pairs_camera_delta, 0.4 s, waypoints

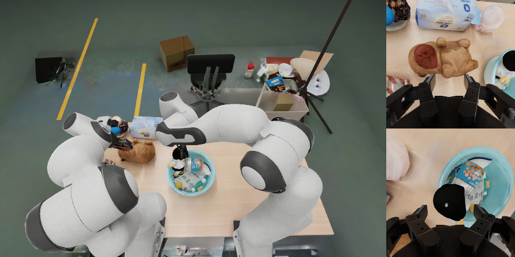R -70 97 1093, 7 67 74, 51 61 -61, 85. L -331 92 1080, 34 36 87, 94 -5 -35, 53. Camera 1147, 1 -55 -84

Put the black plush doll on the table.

R: position x=+2 y=+26 z=+31 rotation rx=+0.2 ry=+0.0 rz=-0.1 grip=+1 | L: position x=+0 y=+0 z=+0 rotation rx=+0.1 ry=+0.0 rz=+0.0 grip=-1
